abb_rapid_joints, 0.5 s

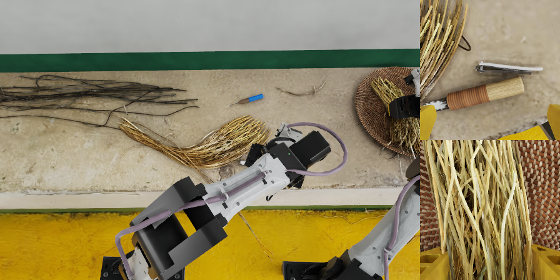R joints -36 148 130 -57 -17 -43, 481 -515 21, 38 9 -92, 18 -98 -3, 54. L joints -55 114 82 -41 -13 -33, 283 -105 61, 36 -10 -93, -34 -94 -3, 94. Camera 61 59 787, 37 1 -93, 2 -100 0
T_ROB_R: MoveAbsJ [-35.7,148.1,130.0,-56.7,-17.0,-43.4], vmax, fine, tool0;
T_ROB_R: g_MoveTo 53.5;
T_ROB_L: MoveAbsJ [-54.9,113.7,81.8,-40.9,-13.1,-32.7], vmax, fine, tool0;
T_ROB_L: g_MoveTo 94.0;

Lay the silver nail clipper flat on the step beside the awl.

T_ROB_R: MoveAbsJ [-36.4,147.7,129.7,-55.8,-17.5,-44.0], vmax, fine, tool0;
T_ROB_R: g_MoveTo 13.8;
T_ROB_L: MoveAbsJ [-56.0,116.8,85.6,-40.0,-13.8,-33.8], vmax, fine, tool0;
